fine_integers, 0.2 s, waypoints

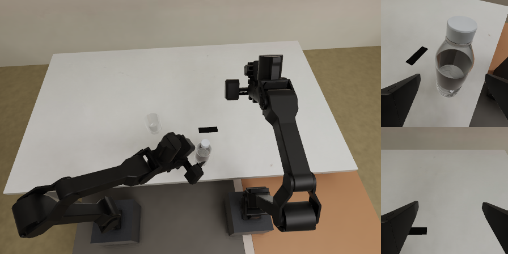R 352 -255 284, 77 -1 -64, -2 -100 -1, 86. L 187 -61 123, 42 -69 -59, -86 -52 0, 86. Camera -133 -32 856, 51 -2 -86, -7 -100 -1
35183,-25460,28419,28396,-322,13412,8600,18671,-6111,12323,21435,-12112,10875,8600

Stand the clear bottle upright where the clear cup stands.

35183,-25460,28419,28387,-322,13425,8600,20027,-8431,10731,21425,-12032,10927,8600
